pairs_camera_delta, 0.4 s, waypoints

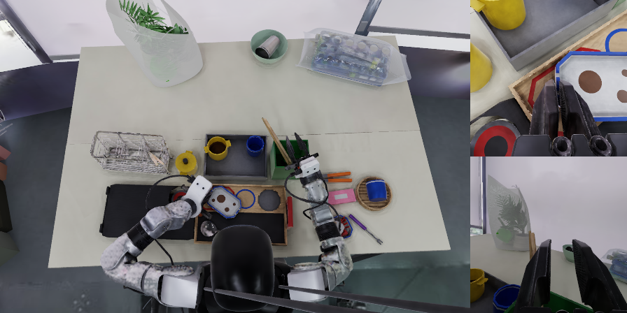R 159 -50 1009, -38 -93 2, 93 -38 2, 20. L -76 110 1081, 43 -25 86, 80 55 -24, 3. Camera 1103, 0 -37 -93

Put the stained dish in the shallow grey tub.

R: position x=+0 y=+0 z=+0 grip=+1 | L: position x=+1 y=-12 z=-21 rotation rx=+0.4 ry=-0.3 rz=-0.4 grip=-3
